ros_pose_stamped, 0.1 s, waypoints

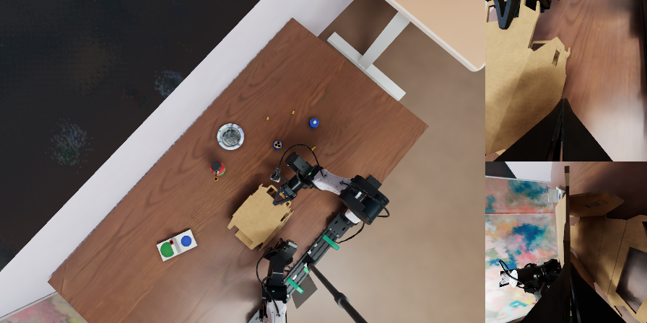R 268 -91 93, 10 95 -28, -2 -28 -96, 4. L 148 15 57, 31 -66 -69, -95 -22 -21, 0. Camera 358 -5 1345, 10 -9 -99, -75 -66 -1
right_pose: {position: {x: 0.2684, y: -0.0913, z: 0.0932}, orientation: {x: -0.800, y: 0.039, z: -0.036, w: 0.598}}
right_gripper: {position: 0.0035}
left_pose: {position: {x: 0.1484, y: 0.0150, z: 0.0572}, orientation: {x: 0.693, y: -0.603, z: 0.361, w: 0.162}}
left_gripper: {position: 0.0000}

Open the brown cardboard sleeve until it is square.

right_pose: {position: {x: 0.2685, y: -0.0913, z: 0.0937}, orientation: {x: -0.801, y: 0.042, z: -0.037, w: 0.596}}
right_gripper: {position: 0.0000}
left_pose: {position: {x: 0.1547, y: 0.0213, z: 0.0299}, orientation: {x: 0.718, y: -0.586, z: 0.352, w: 0.130}}
